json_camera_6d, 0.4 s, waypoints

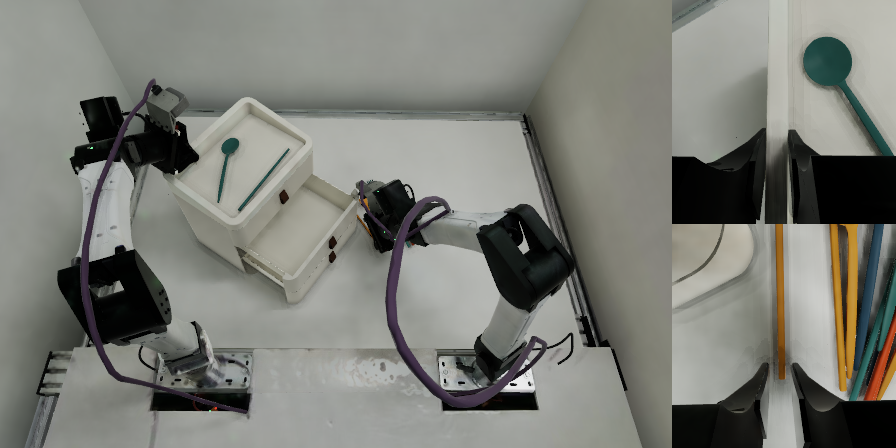R 112 45 1057, -28 6 96, 86 -44 28, 15. L -307 -151 887, 48 -35 81, 83 48 -28, 16. Camera 964, 2 -50 -87
{"right": {"position": [0.112, 0.045, 1.057], "rotation": [-0.434, -0.898, -0.073, 0.855, -0.436, 0.280], "gripper": 0.015}, "left": {"position": [-0.307, -0.151, 0.887], "rotation": [0.293, -0.802, -0.520, 0.829, 0.484, -0.280], "gripper": 0.016}}

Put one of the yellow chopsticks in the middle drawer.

{"right": {"position": [0.114, 0.052, 1.066], "rotation": [-0.448, -0.893, -0.044, 0.852, -0.441, 0.280], "gripper": 0.015}, "left": {"position": [-0.307, -0.151, 0.887], "rotation": [0.293, -0.802, -0.520, 0.829, 0.484, -0.280], "gripper": 0.000}}
